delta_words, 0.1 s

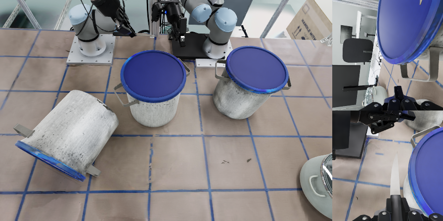R -109 475 620, 47 87 11, 17 2 -98, 17. L 97 515 614, 25 38 -89, -22 92 33, 1. Camera 795, 5 87 49, 100 -6 0

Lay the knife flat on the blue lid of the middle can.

R right 18 up 26 away 6 tipaway 0 close 17 L right 0 close 1
